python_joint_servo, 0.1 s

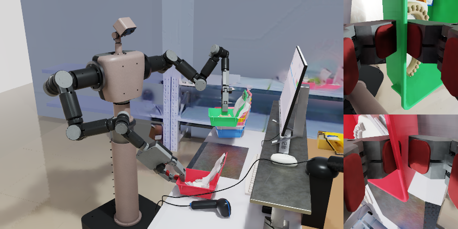R joints -63 86 -134 85 29 -59 -70, 582 -106 44, 41 55 -73, -79 -18 -58, 9. L joints -131 -61 65 -100 -62 129 -48, 440 464 214, 38 -51 -77, 43 -64 64, 10. Torso joints 86. Base. Head 16 48. Camera 1478 -1178 900, -63 70 -34, 74 67 0
right.servo_j([-1.091, 1.502, -2.330, 1.475, 0.510, -1.029, -1.230])
right.gripper.move(0.009)
left.servo_j([-2.283, -1.060, 1.137, -1.744, -1.079, 2.243, -0.834])
left.gripper.move(0.010)
torso.move(0.086)
base.move(0.000, 0.000, 0.000)
head.move(0.278, 0.835)

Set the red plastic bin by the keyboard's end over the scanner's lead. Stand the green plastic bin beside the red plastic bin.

right.servo_j([-1.089, 1.507, -2.329, 1.456, 0.512, -1.023, -1.230])
left.servo_j([-2.242, -1.169, 1.229, -1.802, -1.012, 2.168, -0.855])
left.gripper.move(0.009)
